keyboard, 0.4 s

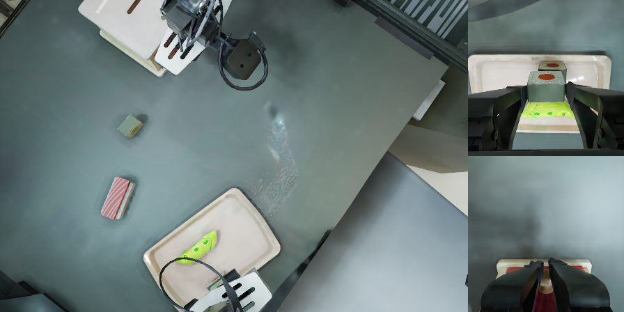R -79 668 252, -8 100 5, -58 -1 -81, 4. L -25 643 -164, 2 100 0, -80 2 -60, 37. Camera 727, -1 100 8, 100 1 0

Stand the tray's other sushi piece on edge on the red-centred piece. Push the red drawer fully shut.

R> x1 L> f2 x10
